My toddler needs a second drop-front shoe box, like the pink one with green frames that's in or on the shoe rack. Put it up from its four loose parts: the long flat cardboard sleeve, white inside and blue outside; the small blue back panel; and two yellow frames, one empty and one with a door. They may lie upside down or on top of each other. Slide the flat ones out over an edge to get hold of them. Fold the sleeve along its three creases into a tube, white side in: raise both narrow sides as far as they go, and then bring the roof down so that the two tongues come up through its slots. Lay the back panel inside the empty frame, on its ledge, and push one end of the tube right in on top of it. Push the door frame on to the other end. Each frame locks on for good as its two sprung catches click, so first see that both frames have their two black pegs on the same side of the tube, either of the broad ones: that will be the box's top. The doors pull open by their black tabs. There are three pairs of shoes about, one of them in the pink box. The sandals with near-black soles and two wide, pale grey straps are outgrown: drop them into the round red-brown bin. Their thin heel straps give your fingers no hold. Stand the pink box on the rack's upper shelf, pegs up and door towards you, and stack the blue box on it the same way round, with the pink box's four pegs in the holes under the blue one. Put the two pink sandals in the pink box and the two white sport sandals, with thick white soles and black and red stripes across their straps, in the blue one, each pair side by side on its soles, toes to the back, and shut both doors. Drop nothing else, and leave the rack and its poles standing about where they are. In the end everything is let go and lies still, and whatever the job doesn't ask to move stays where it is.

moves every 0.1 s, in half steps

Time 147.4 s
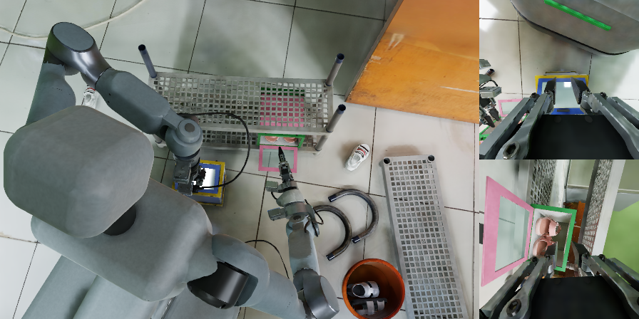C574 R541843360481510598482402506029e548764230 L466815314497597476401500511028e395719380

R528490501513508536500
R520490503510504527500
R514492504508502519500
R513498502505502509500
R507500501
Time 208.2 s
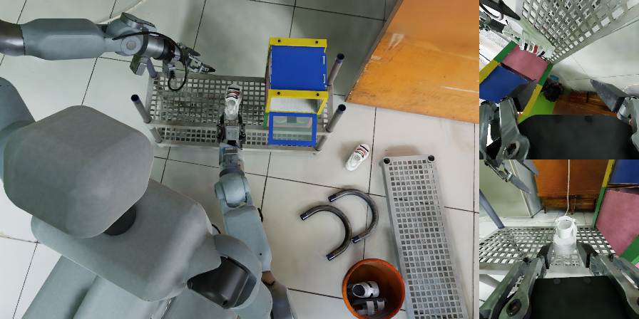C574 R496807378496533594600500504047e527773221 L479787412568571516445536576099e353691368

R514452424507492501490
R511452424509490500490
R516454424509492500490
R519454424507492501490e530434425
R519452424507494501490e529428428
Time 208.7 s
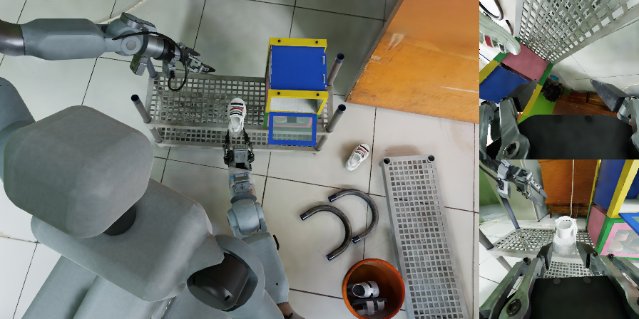C574 R501796359490527596599499511047e537757203 L479787412568571516445536576099e353691368

R523452424507496501490
R524454426507494501490
R526456430509494500490
R532456433509496500490
R539460436509498500490
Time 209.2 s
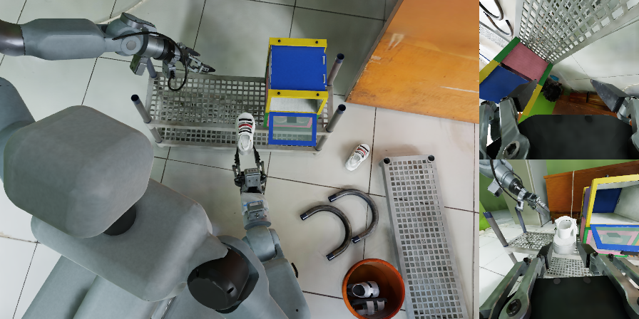C574 R509785341486519597599498514047e548735191 L479787412568571516445536576099e353691368

R554462453511500499490e529416478
R564468468511500499490e522432486
R578478490512500498490
R585486507512502498490
R577492513510504497490
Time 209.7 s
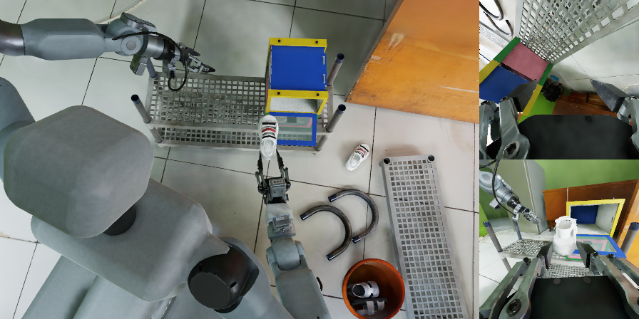C574 R526778337487508599599497513047e554723189 L479787412568571516445536576099e353691368

R563492516510502497490e490518498
R545494512508500498490e481524494
R539496509506502499490
R518496504
R506496503
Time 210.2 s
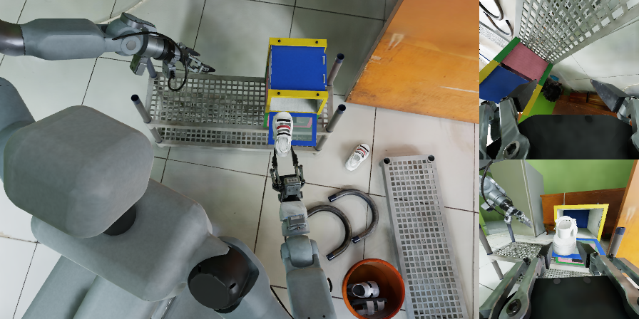C574 R535777339488504599599495512047e552726189 L479787412568571516445536576099e353691368

hold
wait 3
R500500518496502502490
R501502536494504501490
R500500552492504502490
R500502559490502503490
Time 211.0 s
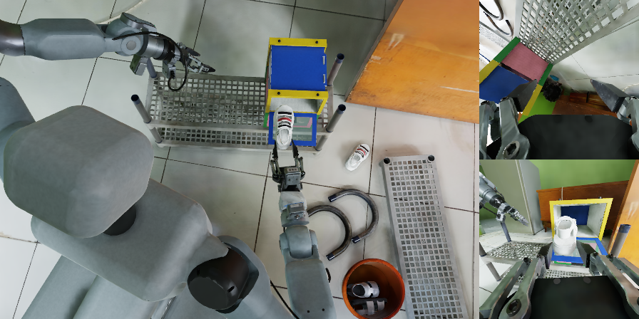C574 R536779347490510599599497510047e553731192 L479787412568571516445536576099e353691368

R500498564489502501490
R498498564487502500490e497552533
R499496566487500500490e497554540
R497496567488500502490
R501498565487500500490
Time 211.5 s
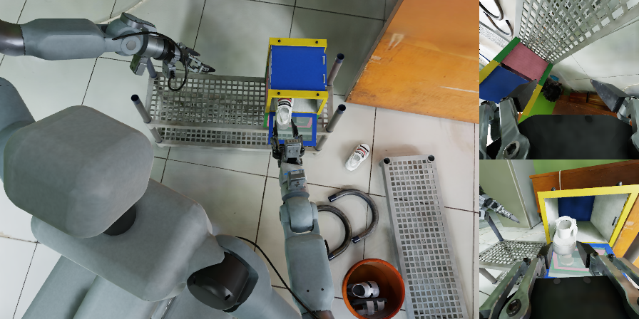C574 R536780363491523597600499509047e553743202 L479787412568571516445536576099e353691368

R500500564487500500490
R503498562490500498490
R502500558493500499490
R503504553491500500490
R502506551491500500490
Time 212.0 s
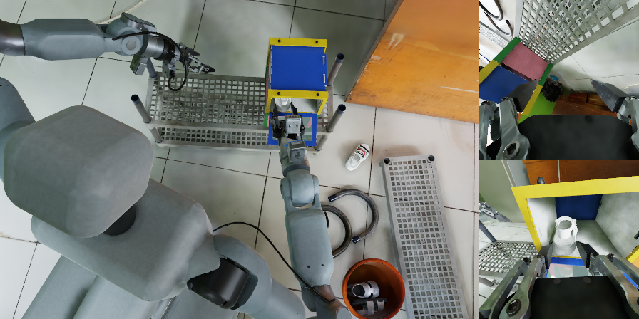C574 R536781377491533594600500510047e554753216 L479787412568571516445536576099e353691368

R503506539e495528541
R502510524496500500490e493520529
R500514513
R501506511
R500504504498500501514
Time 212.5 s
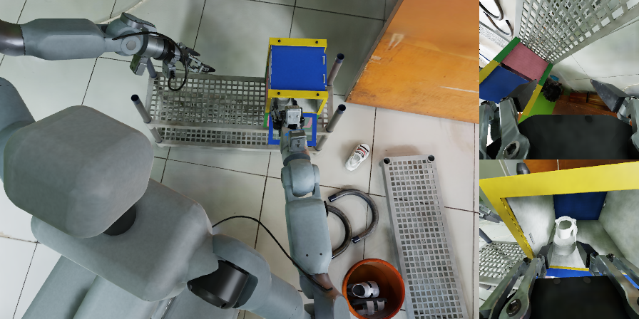C574 R536782382491535593600500510047e554757222 L479787412568571516445536576099e353691368

R501504502498500501511
R498500501500500500509
hold
hold
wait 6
R500500484
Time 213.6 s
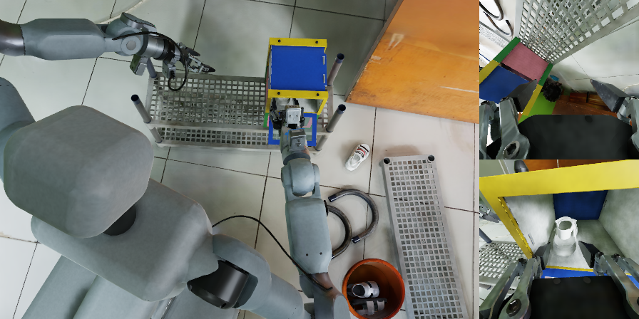C574 R536783382491535593600500510056e553756221 L479787412568571516445536576099e353691368

R499498469
R503492446504504500500
R503482433512506501500
R506486413514510501500
R512486403513514500500
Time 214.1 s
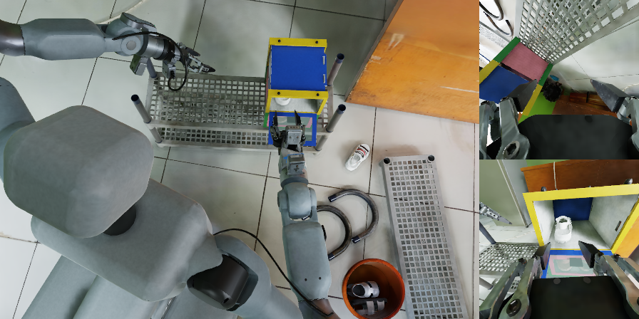C574 R538779366497527596600500503056e551748205 L479787412568571516445536576099e353691368

R519498390507520501500
R523502386504526500500e451438399
R531520388498528501500e439448410
R541534394497530504500
R557556420495526503500
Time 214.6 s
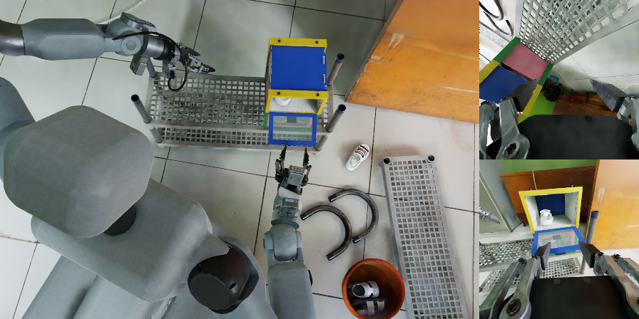C574 R546783340519524595598501480056e540735185 L479787412568571516445536576099e353691368

R565576438493524504500
R576592468492520502500
R577604486490516503500
R578606502491512505500
R577606504489512506500e482562534
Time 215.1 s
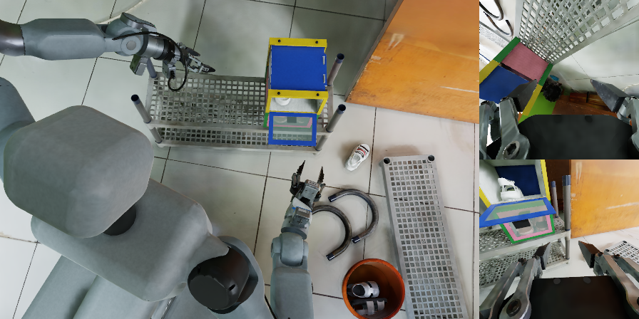C574 R563806335532532589594502466056e535742186 L479787412568571516445536576099e353691368

R580606505488512504500e480566540
R580606505490512503500
R581608507490512503500
R579608508491512505500
R580610510489514506500
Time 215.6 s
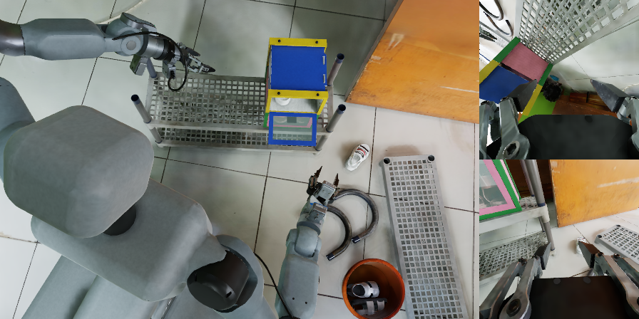C574 R582832337539540583590503456056e533757199 L479787412568571516445536576099e353691368

R582610509488514504500
R582610513488514504500e490558580
R584612514488516504500e491558589
R583610515488516504500
R581610516488514502500
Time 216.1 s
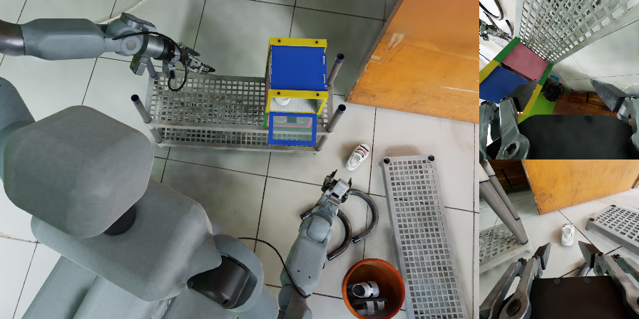C574 R601858342547548574584501446056e532770219 L479787412568571516445536576099e353691368

R557588517492508502500
R533568514496504502500
R520548508
R514536506
R512518501
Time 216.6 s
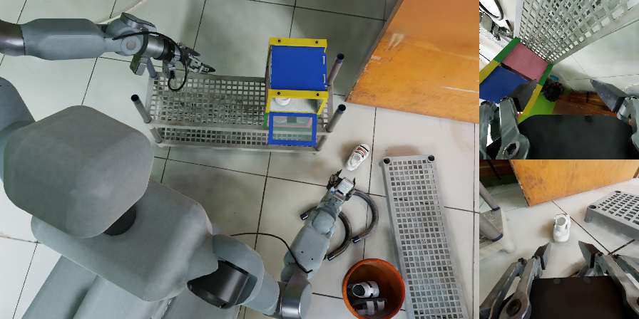C574 R607871345549550571583501444056e532775234 L479787412568571516445536576099e353691368

R506506499
hold
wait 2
R501504506498508501500
R499510512500516500500
R495512525502520499500
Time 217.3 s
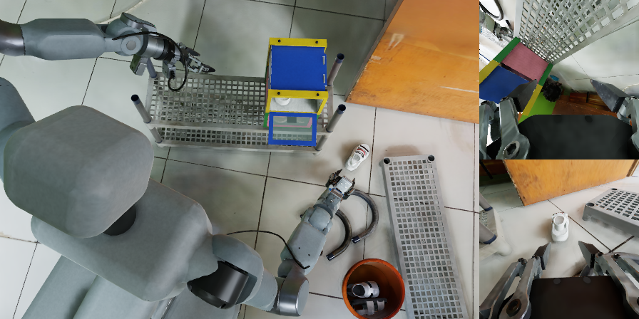C574 R607873347554551567578500437056e531776238 L479787412568571516445536576099e353691368

R501518527500522500500
R511518528500520500500
R516516530502516499500
R522514524500510500500
R523514522
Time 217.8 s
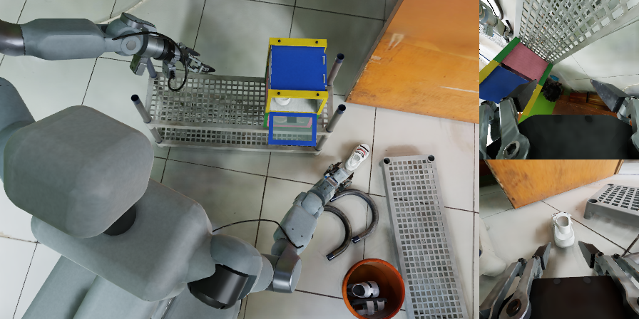C574 R610877354562550560569500428056e527778252 L479787412568571516445536576099e353691368

R523510517
R516510514
R511510508
R508506507
R505504504500502500460
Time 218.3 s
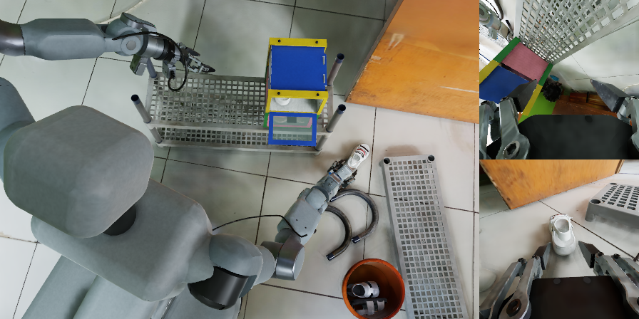C574 R613879357562550560569500428051e529777259 L479787412568571516445536576099e353691368

R501502502500500500460
R499502498500500500460
R501502497500500500460
R501502497500500500460
hold
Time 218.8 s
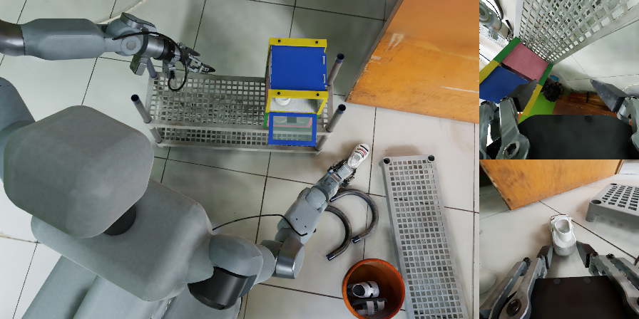C574 R613879358563550560569500428046e529777259 L479787412568571516445536576099e353691368

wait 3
R496484493
R493468490
R488442486504498498490
R484422488507494496490
R479408482510488497490
